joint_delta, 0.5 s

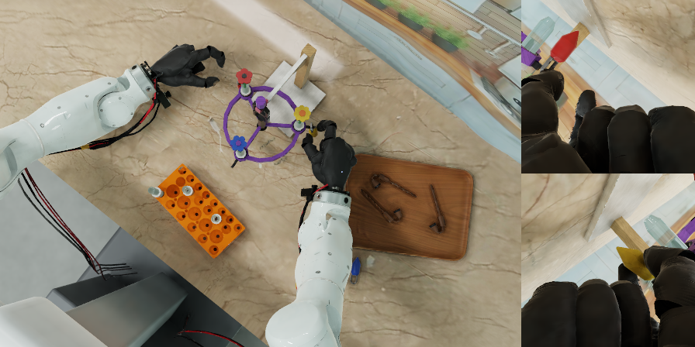R joints -21 -73 -55 -46 57 -35 -44, 604 -84 88, 18 94 -30, -98 20 3, 16, tips -24 -120 186, -7 -147 195, -24 -119 109, -11 -114 98, 0 -120 88. L joints 61 -58 -35 -52 2 -24 24, 580 164 91, 28 -92 -26, 95 30 -4, 23, tips -40 137 199, -31 160 193, -32 128 106, -16 126 95, -5 130 83. Camera 352 -123 1292, 9 6 -99, 61 -79 0

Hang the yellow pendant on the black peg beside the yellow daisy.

R494495499510502498504484t500500500i500500500 L500500500500500500500502t500500500i500500500
